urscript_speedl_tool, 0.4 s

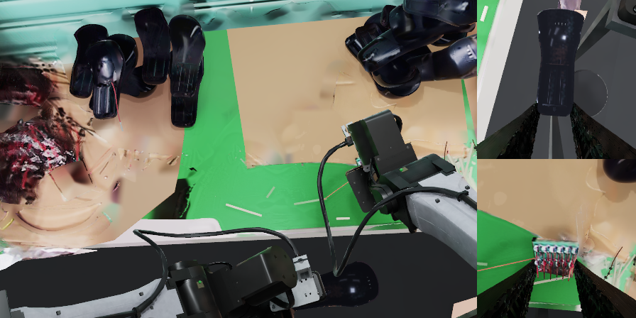R 157 822 275, 6 92 39, 92 -20 34, 54. L -6 839 82, 46 88 8, 25 -5 -97, 44. Camera 850, -9 93 36, 100 9 0

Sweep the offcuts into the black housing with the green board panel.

speedl(in_tool([0.002, -0.001, 0.001, 0.01, 0.01, 0.00]), a=5) # right
rq_move(217) # right
speedl(in_tool([-0.046, 0.007, 0.119, -0.07, 0.02, 0.08]), a=5) # left
rq_move(255) # left
